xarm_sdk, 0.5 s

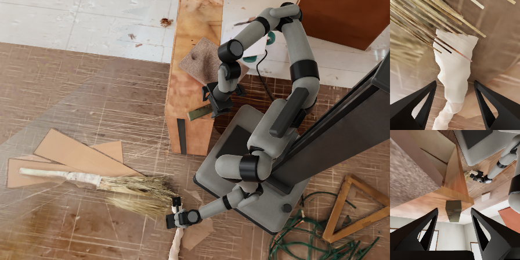R 240 54 630, 22 35 -91, -84 54 1, 70. L 148 437 15, 4 1 -100, -75 -66 -4, 78. Camera 42 448 1743, 17 -25 -95, -83 -55 0
right.set_servo_cartesian([240.2, 53.7, 629.6, 179.6, 24.5, -122.6])
right.set_gripper_position(658)
left.set_servo_cartesian([148.0, 436.9, 14.9, -177.9, -0.9, -48.5])
left.set_gripper_position(732)

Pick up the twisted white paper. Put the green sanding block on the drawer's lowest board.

right.set_servo_cartesian([240.2, 53.6, 629.2, 179.6, 24.5, -122.1])
right.set_gripper_position(251)
left.set_servo_cartesian([147.1, 437.6, 14.3, -177.9, -0.8, -47.9])
left.set_gripper_position(327)
